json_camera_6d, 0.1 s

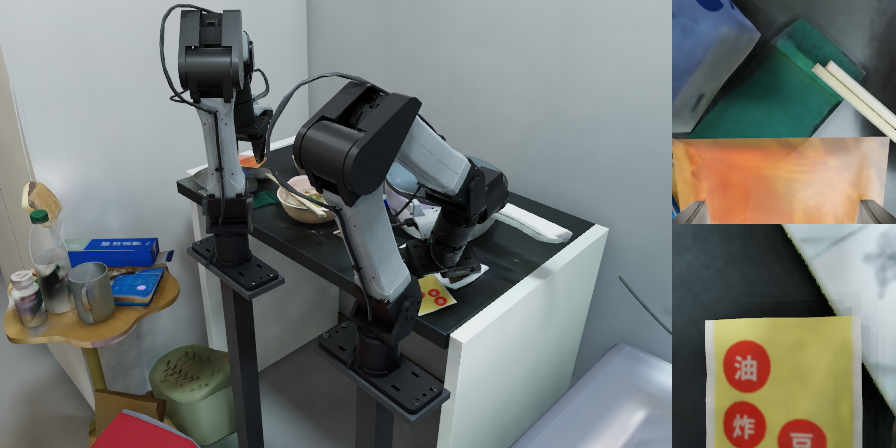R 160 98 1035, -12 60 79, 96 -15 25, 84. L -193 -144 1310, 5 79 62, 96 14 -25, 56. Camera 628, 0 -87 -49
{"right": {"position": [0.160, 0.098, 1.035], "rotation": [-0.269, -0.788, 0.554, 0.956, -0.147, 0.254], "gripper": 0.084}, "left": {"position": [-0.193, -0.144, 1.310], "rotation": [0.287, -0.600, 0.746, 0.957, 0.142, -0.254], "gripper": 0.056}}

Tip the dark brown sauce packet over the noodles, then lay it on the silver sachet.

{"right": {"position": [0.149, 0.060, 1.045], "rotation": [-0.220, -0.794, 0.567, 0.970, -0.117, 0.213], "gripper": 0.078}, "left": {"position": [-0.192, -0.144, 1.310], "rotation": [0.288, -0.599, 0.747, 0.957, 0.142, -0.254], "gripper": 0.050}}
